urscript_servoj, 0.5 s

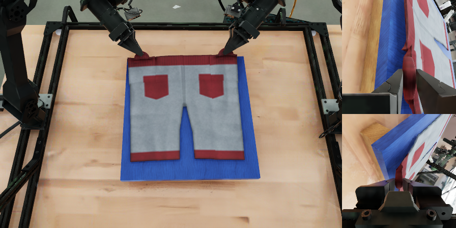R joints -52 123 85 -63 -60 -40, 195 -121 109, -62 61 -49, -63 -1 78, 12. L joints 55 116 75 -58 60 37, 184 139 113, -57 -66 -49, -62 -5 79, 11. Camera -309 22 801, 39 2 -92, 2 -100 -2
servoj([-0.9015, 2.1443, 1.4777, -1.0989, -1.0494, -0.7059]) # right
rq_move(217) # right
servoj([0.9681, 2.0255, 1.3107, -1.0146, 1.0443, 0.6383]) # left
rq_move(220) # left

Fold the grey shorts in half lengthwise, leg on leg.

servoj([-0.9491, 2.0688, 1.4877, -1.2262, -1.0368, -0.7556]) # right
rq_move(128) # right
servoj([1.0135, 1.9781, 1.3627, -1.1761, 1.0443, 0.7290]) # left
rq_move(127) # left
